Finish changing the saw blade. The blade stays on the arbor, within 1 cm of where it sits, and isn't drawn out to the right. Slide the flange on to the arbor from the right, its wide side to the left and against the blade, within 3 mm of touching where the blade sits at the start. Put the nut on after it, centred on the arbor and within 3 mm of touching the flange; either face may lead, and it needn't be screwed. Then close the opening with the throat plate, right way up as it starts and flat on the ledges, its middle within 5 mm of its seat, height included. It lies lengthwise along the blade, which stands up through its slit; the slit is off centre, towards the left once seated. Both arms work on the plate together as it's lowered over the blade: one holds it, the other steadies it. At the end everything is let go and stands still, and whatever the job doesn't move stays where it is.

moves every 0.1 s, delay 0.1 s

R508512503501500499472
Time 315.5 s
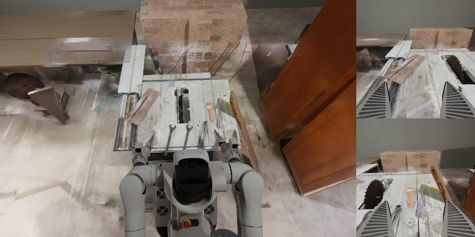C560 R573776389497535593600502503119e560728227 L443780380496539592600501504119e450722219

R516524507503499499472
R517527508503499499489
R517526509503499499476
R519527510504499499473
R518525510504499500488
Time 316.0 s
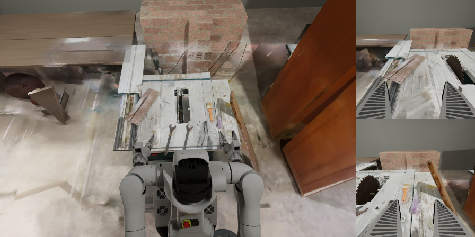C560 R580788392496532595600500504067e562736231 L443780380496539592600501504119e450722219

R518525510503499500500
R519525510503499499500
R517523509503499499500
R511513506
R509510505
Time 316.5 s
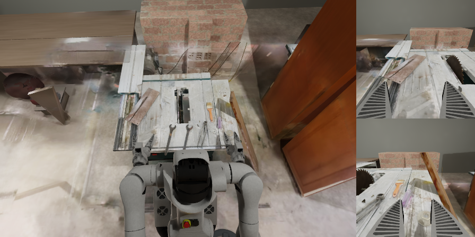C560 R588801396495528596600500506062e565746239 L443780380496539592600501504119e450722219

R510511505501499500500
R510511505
R508508504
R507506503
R506505503501499500500
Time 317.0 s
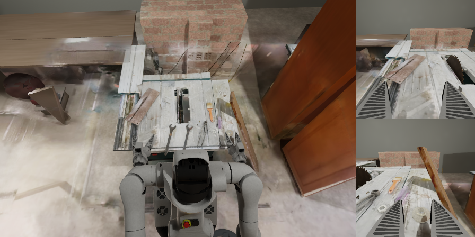C560 R592806398494527596600500507062e568750242 L443780380496539592600501504119e450722219

R505504503
R505504503
R505503502
R505503502
R505502502
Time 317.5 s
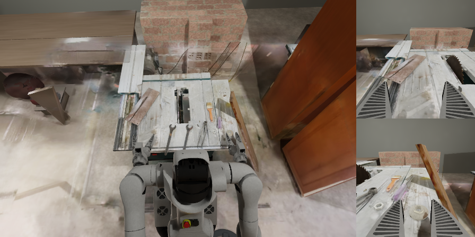C560 R594809399493527596600500508063e569752244 L443780380496539592600501504119e450722219

R503500501
R502499501
R502499501
R502499501
R502499501
R501499500
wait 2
R500506505
R500511509
R499509508
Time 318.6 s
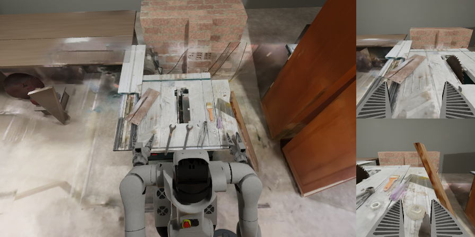C560 R596811400493527596600500507063e569754246 L443780380496539592600501504119e450722219

R497508508
R496509508
R496509507
R496506506
R495506505
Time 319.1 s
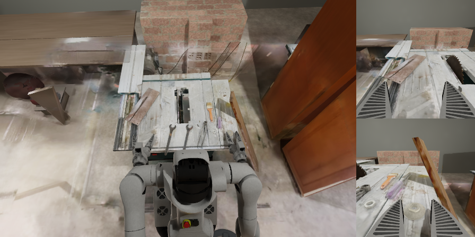C560 R596815404493526596600500507063e570757250 L443780380496539592600501504119e450722219

R495506504
R496506504
R496504503
R496504501
R497504500
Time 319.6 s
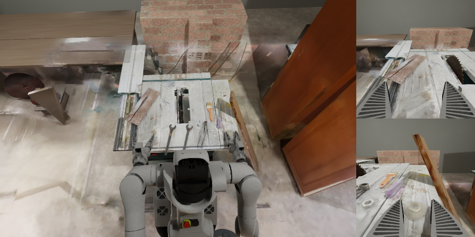C560 R595817405493526596600500507063e570758252 L443780380496539592600501504119e450722219

R496504501
R496503501
R495503501
R496503500
R496502500
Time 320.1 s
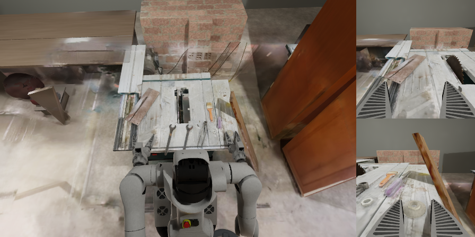C560 R596818405493526596600500507063e570759252 L443780380496539592600501504119e450722219

R496502500
R496502501501499500460
R496501501501499500460
R497502500500500500460
R497502499499500500460
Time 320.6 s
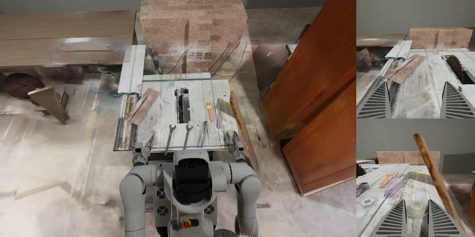C560 R595818405493525597600500507049e570759252 L443780380496539592600501504119e450722219

R498502499499500500460
hold
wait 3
R500497499
R500493499
R501483500
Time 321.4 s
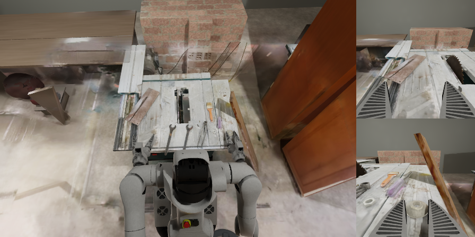C560 R594817405493526596600500508049e570758252 L443780380496539592600501504119e450722219

R502473501
R505460495503499508490
R507452488505497515490
R504452488504496517490
R502454491503496517490
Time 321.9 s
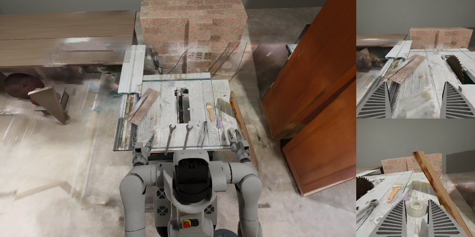C560 R595802402486522597598514511049e572754247 L443780380496539592600501504119e450722219

R498457495502496517490
R496460499501496517490
R492464504499495517490
R490467507498495517490
R486472512497495517490
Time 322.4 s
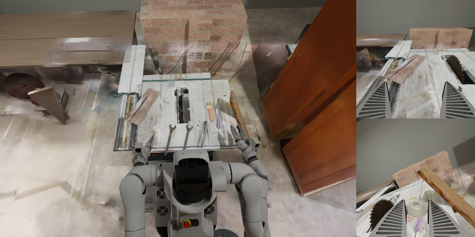C560 R593782401473516595586548517049e580752245 L443780380496539592600501504119e450722219

R485475517496496517490
R481478522495496516490
R478481525494496516490
R476486528494497515490
R476489530493498513490
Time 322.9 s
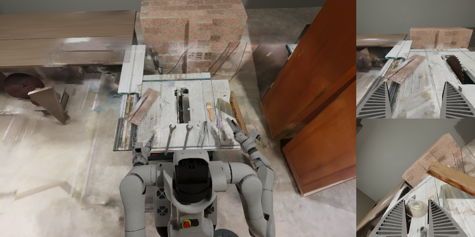C560 R583775411463518591567573513049e587757254 L443780380496539592600501504119e450722219

R482492522495499509490
R481496521495499508490
R478500524493500510490
R478498524494500509490
R479499524494501508490
